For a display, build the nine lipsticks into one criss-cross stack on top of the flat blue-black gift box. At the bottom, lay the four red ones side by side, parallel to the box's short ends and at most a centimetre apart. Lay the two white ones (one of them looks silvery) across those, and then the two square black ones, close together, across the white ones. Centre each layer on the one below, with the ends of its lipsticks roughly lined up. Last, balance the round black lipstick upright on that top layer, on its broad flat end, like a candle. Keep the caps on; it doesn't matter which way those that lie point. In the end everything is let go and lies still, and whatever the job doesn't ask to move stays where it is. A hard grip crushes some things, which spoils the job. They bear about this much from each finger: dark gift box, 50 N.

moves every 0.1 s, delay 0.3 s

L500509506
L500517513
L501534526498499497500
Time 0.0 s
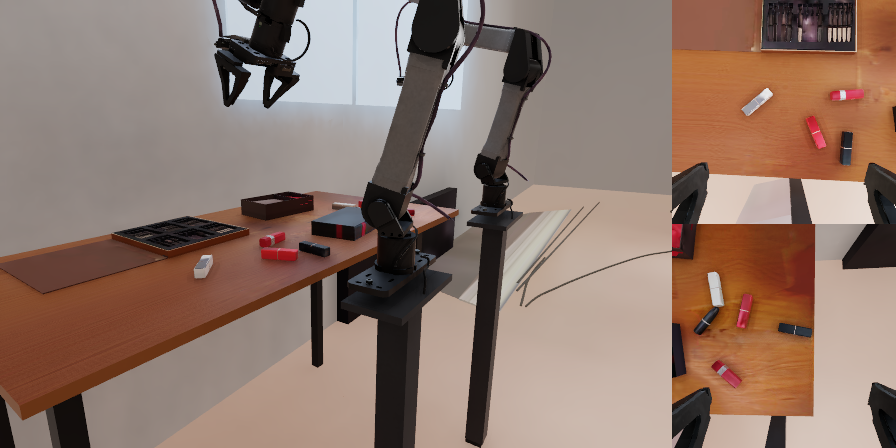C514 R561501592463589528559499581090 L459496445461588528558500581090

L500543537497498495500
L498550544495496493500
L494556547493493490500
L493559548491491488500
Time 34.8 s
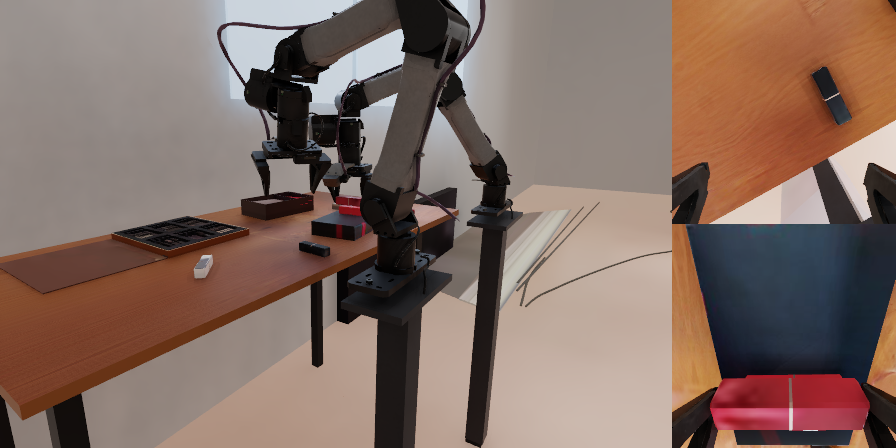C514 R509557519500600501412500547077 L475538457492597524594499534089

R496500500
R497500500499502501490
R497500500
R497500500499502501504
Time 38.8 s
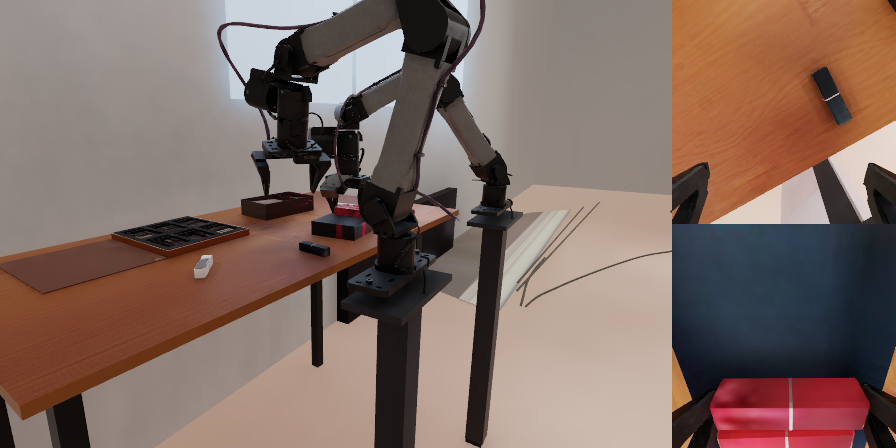C514 R508564520498600500413498549079 L475538457492597524594499534089

hold
hold
R500490499
R499480499
R498466499
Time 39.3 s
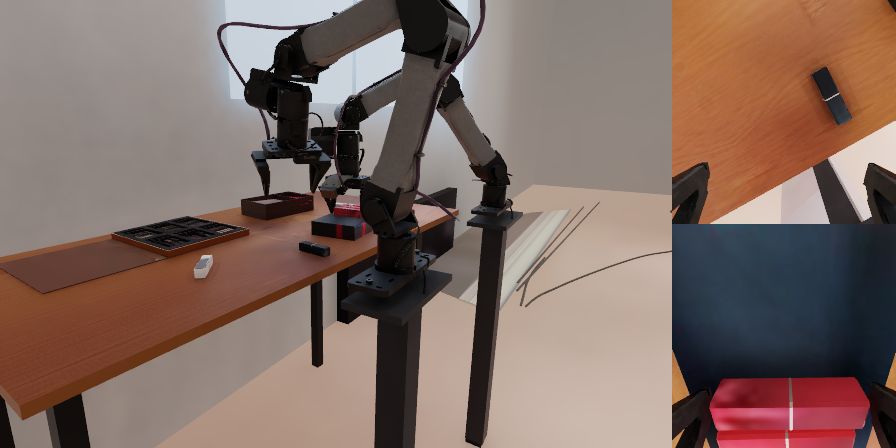C514 R508564520498600500413499548089 L475538457492597524594499534089

R497457500
R512465510500495499500
R527476521501490498500
R547486537501482498500
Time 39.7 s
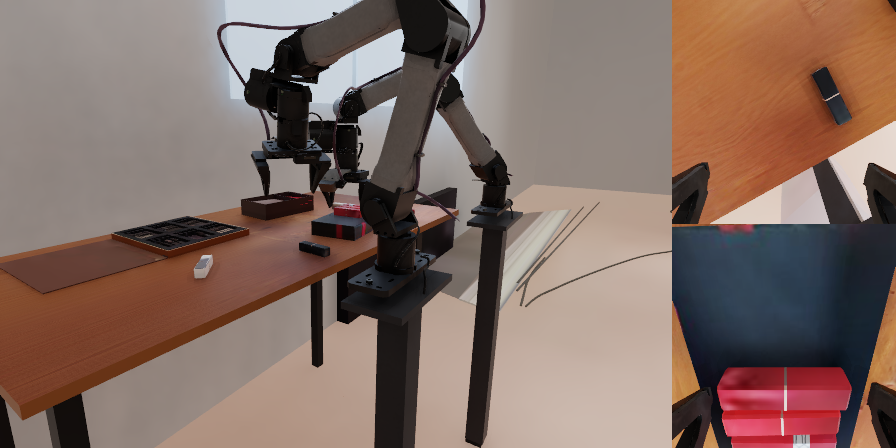C514 R506559519498600499412498548089 L475538457492597524594499534089

R554484547501476501500
R553483551499471505500
R548486550499467507500
R546493548499465507500
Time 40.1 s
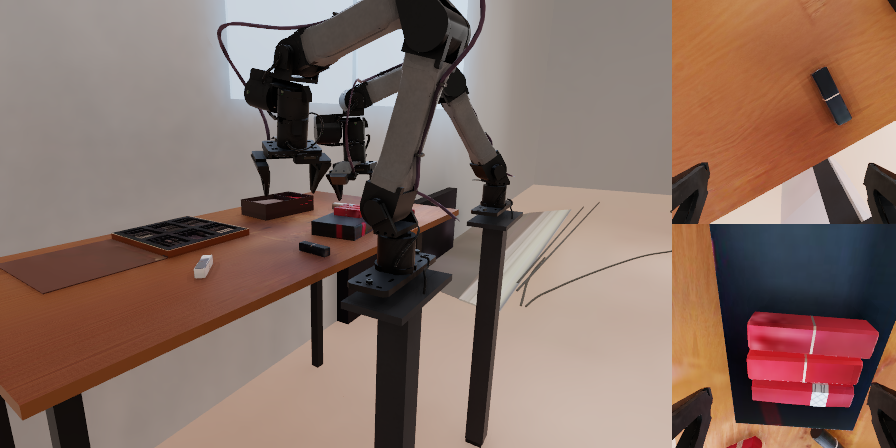C514 R517556526504600500408504539089 L475538457492597524594499534089

R546499547500464506500
R540503543500466506500
R535506538500469506500
R523511527501475506500
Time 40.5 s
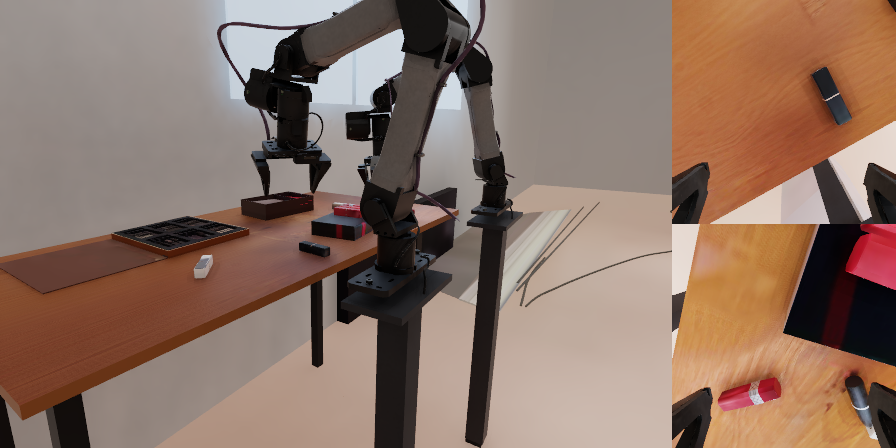C514 R537554543504600499401504514089 L475538457492597524594499534089

R514516518501480505500
R503515509501486505500
R497513505501491505500
R495506503501495505500
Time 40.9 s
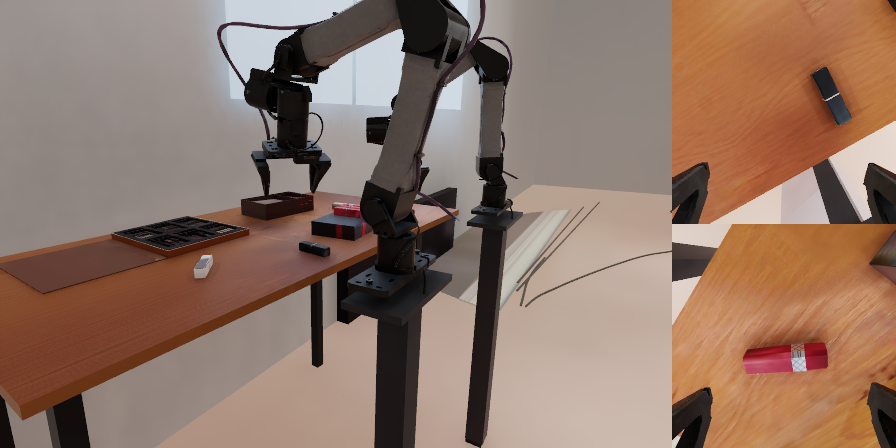C514 R550558555503600498401503490089 L475538457492597524594499534089

R497503502501497503500
hold
hold
R503500501
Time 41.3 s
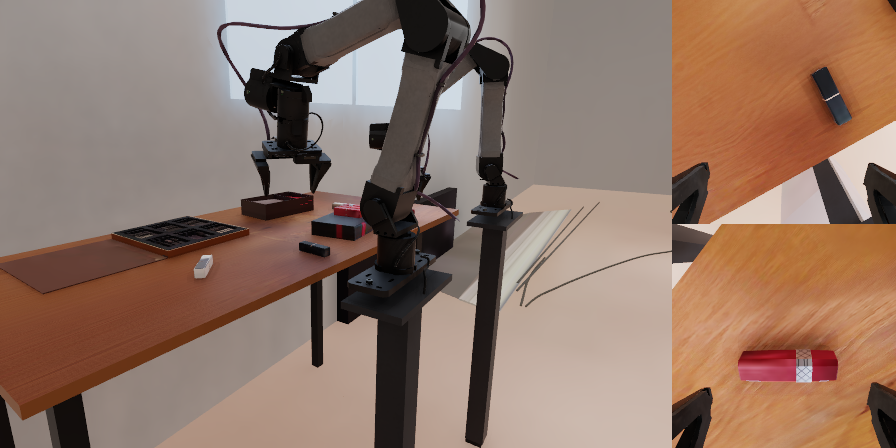C514 R550562556500600498402500481089 L475538457492597524594499534089

R503500501
R503500501
R503500501
R503500501
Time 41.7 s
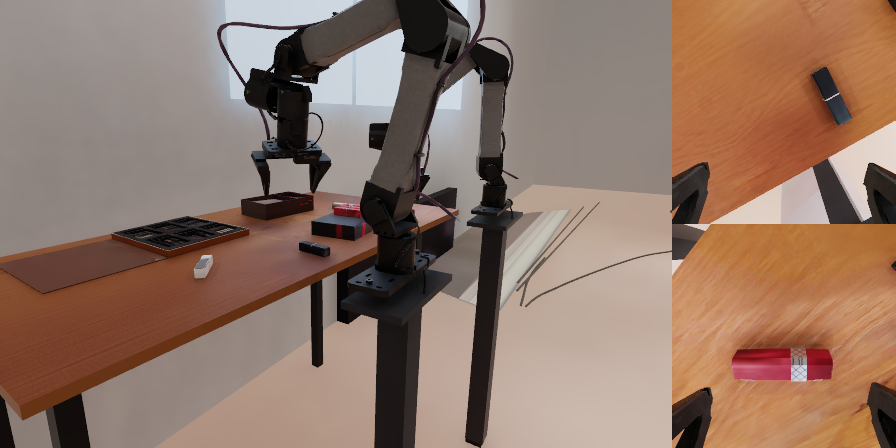C514 R549563556499600498402498480089 L475538457492597524594499534089

R503500501
R503500501
R503500501
R502499501
R501498501
R500498501
R500498501
R500498501
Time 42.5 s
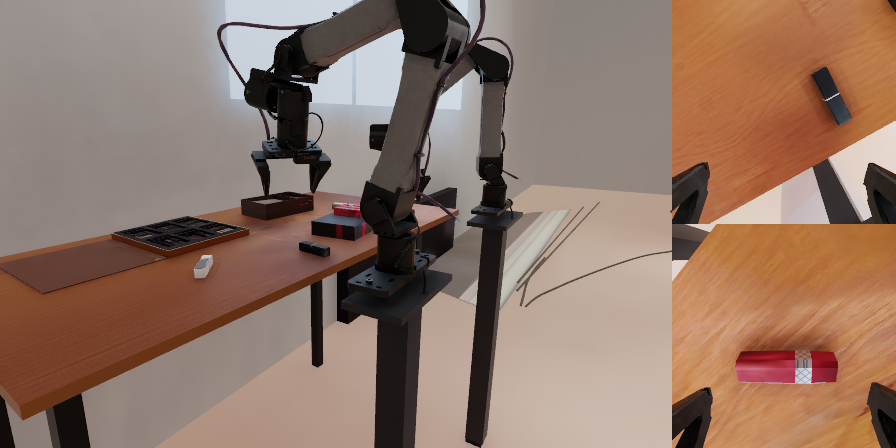C514 R550563556499600498402499479089 L475538457492597524594499534089

R500498501
R500498500
R500498500
R500498500
R500498500
R500498500
R500498500
hold
R497505502501501502500
R494513504501501503500
R494520505501501503500
R494524505501502502500
R496525505
R498525504
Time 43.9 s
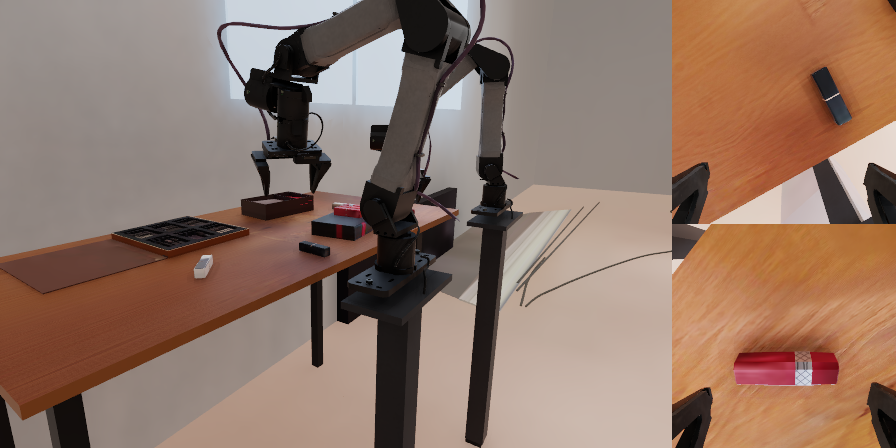C514 R550564556498600499402498480089 L475538457492597524594499534089

R500520503500501499500
R501517502
R500512501
R500508501
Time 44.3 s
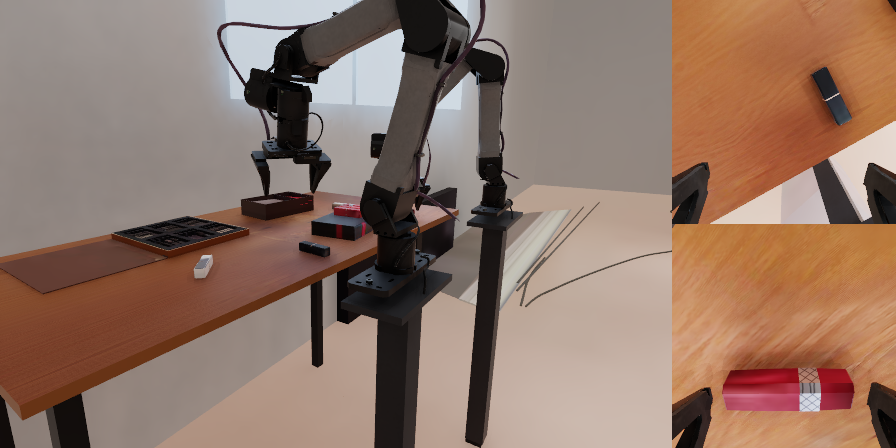C514 R550570557497600499402497481089 L475538457492597524594499534089

R500506501500500498477
R500506501500500498477
R500506501500500498488
R500506501500500498493
